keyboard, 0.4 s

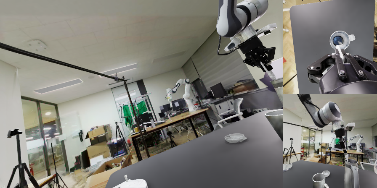R 652 -27 504, 24 96 13, 1 13 -99, 14. Camera 268, 7 -20 98, 95 33 0

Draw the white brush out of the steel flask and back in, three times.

> r1 s1 x14
